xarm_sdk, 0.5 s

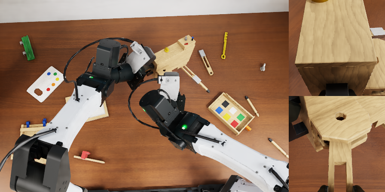R 324 -48 185, 81 -2 -59, -5 -100 -3, 19. L 403 -2 195, 40 -75 -52, -88 -48 1, 14. Camera 27 32 896, 37 -2 -93, -5 -100 0
right.set_servo_cartesian([324.1, -47.6, 185.3, -177.5, -53.9, -4.8])
right.set_gripper_position(171)
left.set_servo_cartesian([402.8, -1.9, 194.9, 179.2, -58.6, -60.9])
left.set_gripper_position(128)

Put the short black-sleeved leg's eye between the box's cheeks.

right.set_servo_cartesian([339.9, -47.8, 185.3, -177.0, -53.5, -5.1])
right.set_gripper_position(0)
left.set_servo_cartesian([402.8, -1.8, 194.7, 179.3, -58.6, -60.9])
left.set_gripper_position(0)
